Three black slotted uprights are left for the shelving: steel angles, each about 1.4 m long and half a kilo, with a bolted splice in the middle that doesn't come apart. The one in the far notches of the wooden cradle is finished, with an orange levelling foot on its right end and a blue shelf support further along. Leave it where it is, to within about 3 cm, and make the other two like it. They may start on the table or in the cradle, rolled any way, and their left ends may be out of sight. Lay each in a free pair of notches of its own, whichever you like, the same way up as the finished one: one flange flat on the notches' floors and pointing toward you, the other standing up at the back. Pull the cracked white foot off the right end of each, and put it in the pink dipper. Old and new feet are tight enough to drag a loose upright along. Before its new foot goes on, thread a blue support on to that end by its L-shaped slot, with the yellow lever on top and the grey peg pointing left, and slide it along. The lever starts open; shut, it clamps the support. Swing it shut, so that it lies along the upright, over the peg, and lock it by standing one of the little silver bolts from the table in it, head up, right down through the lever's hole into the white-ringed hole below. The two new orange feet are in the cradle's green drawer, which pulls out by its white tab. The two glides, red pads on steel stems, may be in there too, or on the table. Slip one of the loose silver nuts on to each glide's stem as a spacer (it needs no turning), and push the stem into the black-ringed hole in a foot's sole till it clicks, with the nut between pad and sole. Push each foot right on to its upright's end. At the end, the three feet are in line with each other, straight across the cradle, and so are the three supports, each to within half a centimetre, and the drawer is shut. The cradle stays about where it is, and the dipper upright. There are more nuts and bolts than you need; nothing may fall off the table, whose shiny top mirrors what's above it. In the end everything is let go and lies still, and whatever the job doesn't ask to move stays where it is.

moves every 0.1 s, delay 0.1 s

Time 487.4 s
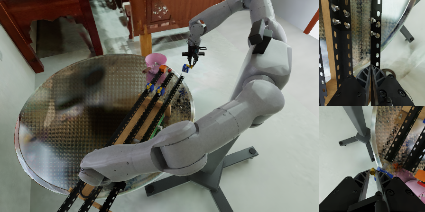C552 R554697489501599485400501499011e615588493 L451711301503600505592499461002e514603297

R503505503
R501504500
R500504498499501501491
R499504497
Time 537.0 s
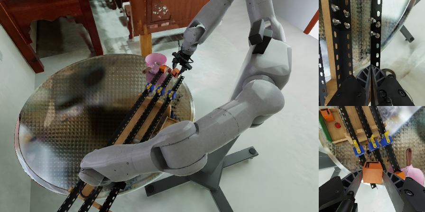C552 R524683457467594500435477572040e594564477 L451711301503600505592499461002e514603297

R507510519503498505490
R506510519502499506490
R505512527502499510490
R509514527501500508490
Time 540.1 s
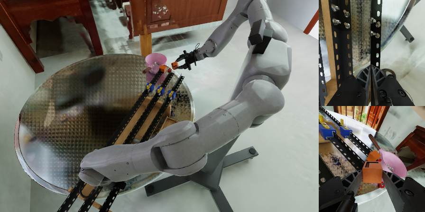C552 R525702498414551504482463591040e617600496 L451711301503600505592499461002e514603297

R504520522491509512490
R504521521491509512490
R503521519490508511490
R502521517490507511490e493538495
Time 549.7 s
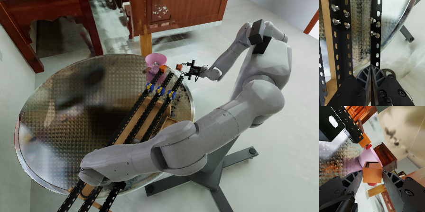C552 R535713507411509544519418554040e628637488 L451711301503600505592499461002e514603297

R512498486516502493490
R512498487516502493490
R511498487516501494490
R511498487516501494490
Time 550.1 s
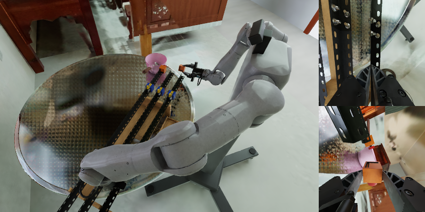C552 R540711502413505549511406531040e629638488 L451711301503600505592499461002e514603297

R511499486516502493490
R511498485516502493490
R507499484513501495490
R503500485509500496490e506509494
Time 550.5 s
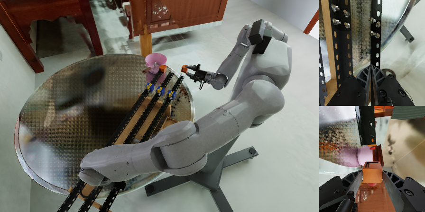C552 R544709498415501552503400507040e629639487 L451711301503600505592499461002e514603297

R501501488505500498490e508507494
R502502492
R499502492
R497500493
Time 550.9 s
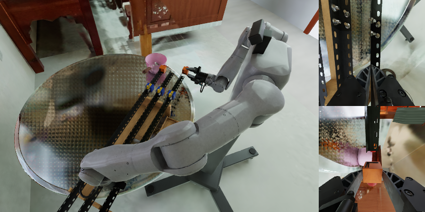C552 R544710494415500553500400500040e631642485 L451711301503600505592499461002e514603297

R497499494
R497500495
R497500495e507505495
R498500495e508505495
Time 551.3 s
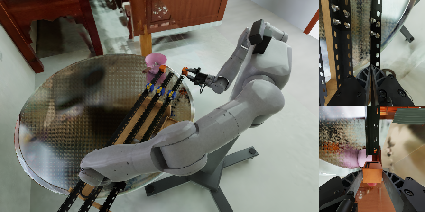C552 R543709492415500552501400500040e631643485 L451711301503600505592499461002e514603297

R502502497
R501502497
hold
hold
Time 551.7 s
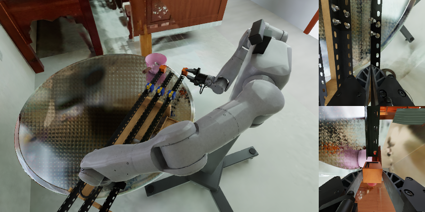C552 R543709491415500553500400500040e632644484 L451711301503600505592499461002e514603297

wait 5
R498499497
R497499493501500499490
R497499491
R497500492
R498500495
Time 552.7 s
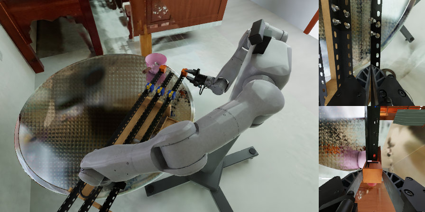C552 R542709488415500553499400499040e632645483 L451711301503600505592499461002e514603297

R498500496e506504495
R498500496e507505494
R501502496
R499501495
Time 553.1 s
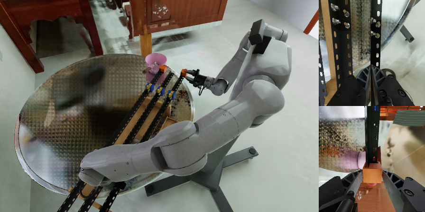C552 R541709486415500553499400499040e634646482 L451711301503600505592499461002e514603297

R498500496
R498500497
R499500498
Re504502497
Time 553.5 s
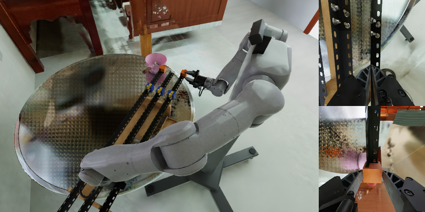C552 R541709485415500553499400499040e634647481 L451711301503600505592499461002e514603297

Re504501498
hold
hold
R499500497
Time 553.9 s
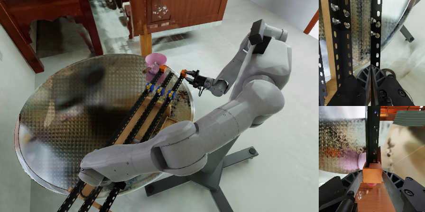C552 R541709485415500553500400499040e634647481 L451711301503600505592499461002e514603297

R497500494
R496500491
R496500490
R497500494
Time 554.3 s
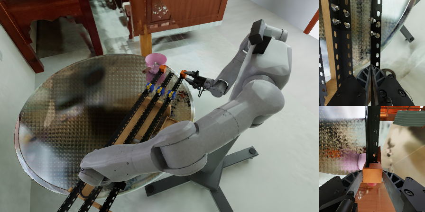C552 R540709483415500553499400499040e634648480 L451711301503600505592499461002e514603297

R497500495
R497500494e505504495
R497500494e506505494
R499500496
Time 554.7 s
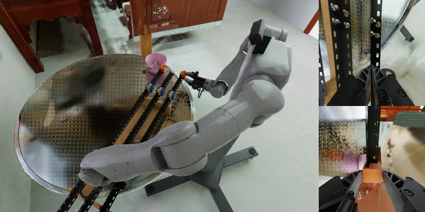C552 R539709482415500553499400499040e635649479 L451711300503600504592499461002e514603297

R499500495
R499500497
R500500499
hold
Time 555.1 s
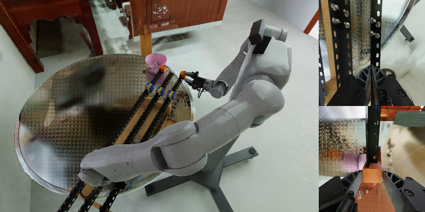C552 R539709482415500553499400499040e635650478 L451711300503600504592499461002e514603297

hold
hold
hold
hold
hold
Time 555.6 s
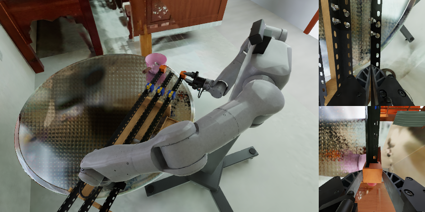C552 R539709482415500553499400499040e635650479 L451711300503600505592499461002e514603297

R500500498499500500514
R500500498499500500508
R500500499500500500514
R501501502500500500507
R512501496500500499507
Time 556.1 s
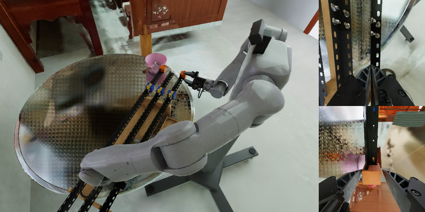C552 R539709481415500552500400500053e636650478 L451711301503600505592499461002e514603297

R524502489
R528505485498502499500e518500492
R526506484495503499500e519502490
R514507487489506499500
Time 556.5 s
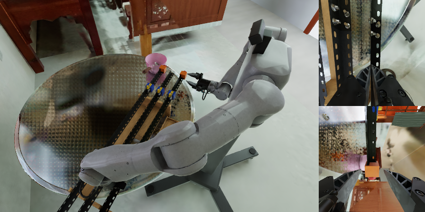C552 R546709476415501553501400502058e640649477 L451711301503600505592499461002e514603297

R502509490484508498500
R494507492483508499494
R493506492483508500494
R493507492482508500494
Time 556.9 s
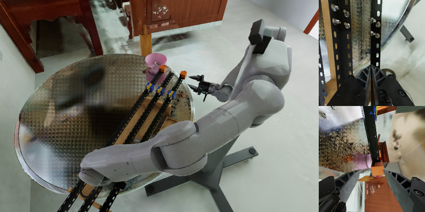C552 R547712471421515559500403524054e642651474 L451711301503600505592499461002e514603297

R493507491482508500500
R493506491483508500495e504508490
R493507491482508500500e504508490
R494508492482508499500
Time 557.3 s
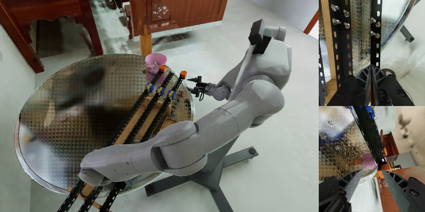C552 R544715467427531562504412548048e642654471 L451711301503600505592499461002e514603297

R493507492482508499500
R493506491482508500494
R493506491483508500494
R494507491483508499494
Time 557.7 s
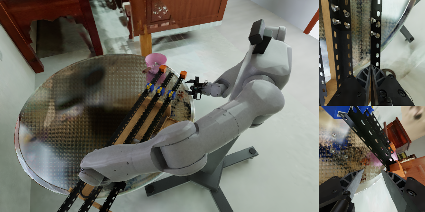C552 R541718463435547559510428569043e643657468 L451711301503600505592499461002e514603297

R493507491482508499500
R493507492483508500500
R493507492483508500500
R494508491482508499494e495505497
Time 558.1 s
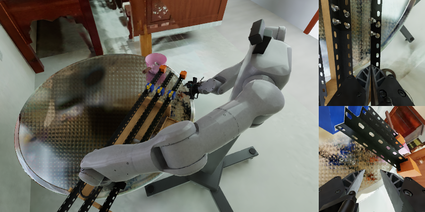C552 R538721459441562552518448583038e642660465 L451711301503600505592499461002e514603297

R493506491482508500494e494504498
R491504493484507500494
R491505492483507500500
R495503496490505500500
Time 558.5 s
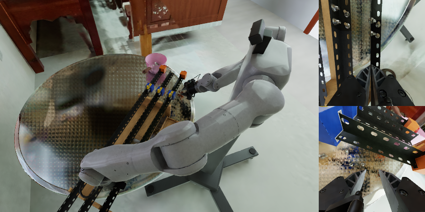C552 R536724454447575540527471592031e640662463 L451711301503600505592499461002e514603297

R496503498492505500500
R497506495489505499500
R497506496489505499500
R499504499494503499500
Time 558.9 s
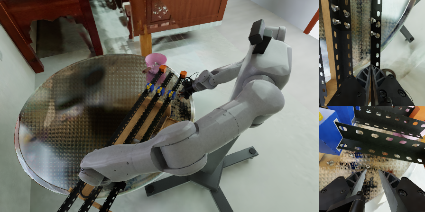C552 R533725452449580531534485593030e639664461 L451711301503600505592499461002e514603297

R500504499495502499494
R500506497494502499494
R499506498494503499500
R499505498493503499500
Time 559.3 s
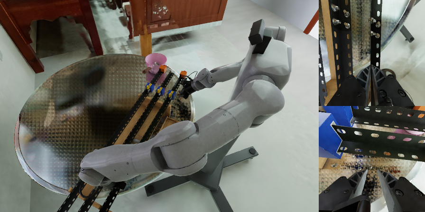C552 R532726451450582526537493593025e639665460 L451711301503600505592499461002e514603297

R499504498493503499500e496501502
R500504499495503499500
R500503502
R501503502
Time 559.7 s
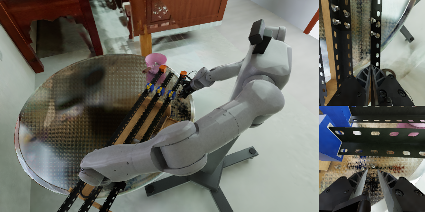C552 R532726449451584521540501592025e639665459 L451711301503600505592499461002e514603297

R501502502
R501502502
R501502502
R501501502
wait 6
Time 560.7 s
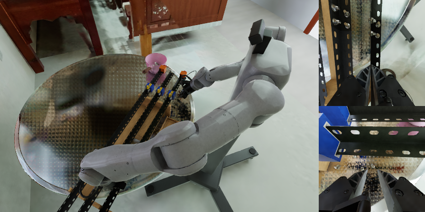C552 R532727449451585521540501592025e638665460 L451711301503600505592499461002e514603297

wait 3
Re494494513
Re489488525
R499499502e485484530
R499499502e483483529
R499499503e482481528
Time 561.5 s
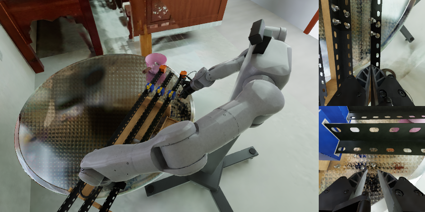C552 R532727449452585520541501591025e634660468 L451711301503600505592499461002e514603297

R499499503e481480527
R498498504e479480525
R498498503e478479523
R497497503e477478521
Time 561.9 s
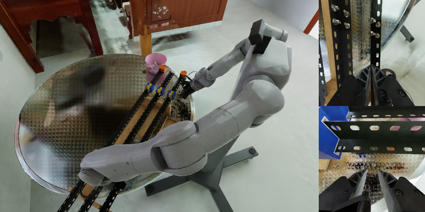C552 R533728449452585520541501591025e627653479 L451711301503600505592499461002e514603297

R497497504e476478519
R497497504e475477517
R497497503e474477515
R496497502e472476513
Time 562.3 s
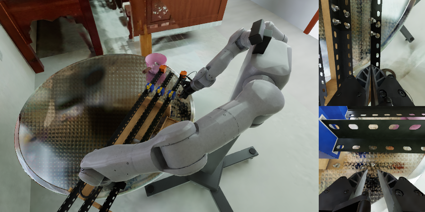C552 R533728449452585521541501591025e617644486 L451711301503600505592499461002e514603297

R495496502e471476511
R495496501e471476509
R494496500e471477506
R495496500e470476504
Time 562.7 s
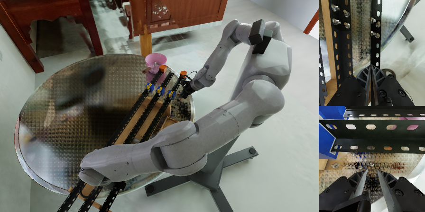C552 R533728450452585521541500591025e606634490 L451711301503600505592499461002e514603297

R495496500e469476502
R495497499e469477499
R496497498e469477497
R497497498e469477495
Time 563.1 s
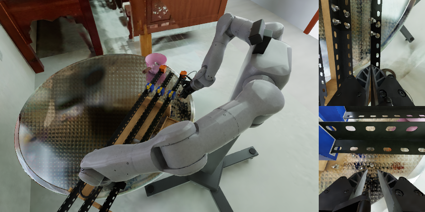C552 R533728450452585521542501591025e595625490 L451711301503600505592499461002e514603297

R496497498e469478493
R497498497e469478490
R497498498e470479488
R498498498e470479486
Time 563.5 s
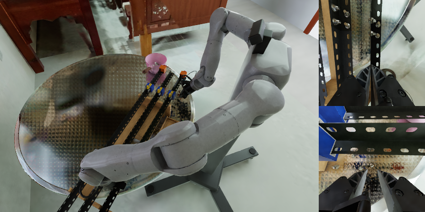C552 R532728450452585521542501591025e583617487 L451711301503600505592499461002e514603297

R498498498e471480484
R498498498e471481482
R498499498e472482480
R498499498e473483478
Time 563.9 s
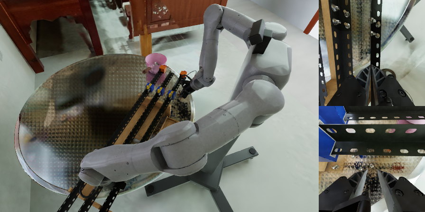C552 R532727450452585521542501591025e572609481 L451711301503600505592499461002e514603297

R499499498e474484476
R498498499e475485474
R499499499
R499499498
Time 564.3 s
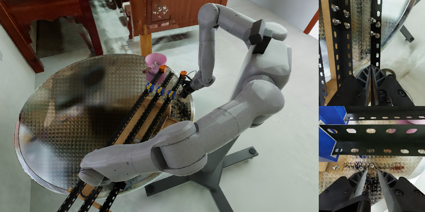C552 R532727450452585521541501591025e563603473 L451711301503600505592499461002e514603297

hold
hold
R497504502
R494508503
